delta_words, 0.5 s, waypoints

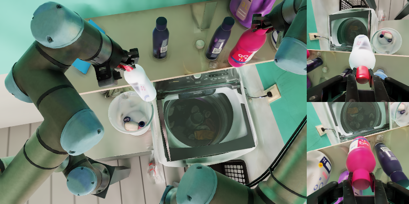R 348 534 421, 4 91 42, -100 1 9, 38. L -84 560 302, 28 93 25, -94 31 -11, 27. Camera 757, -1 95 30, 100 1 0

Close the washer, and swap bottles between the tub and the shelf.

R right 0 cw 1 close 37 L left 20 up 67 away 131 tipaway 7 ccw 3 tipleft 5 close 27
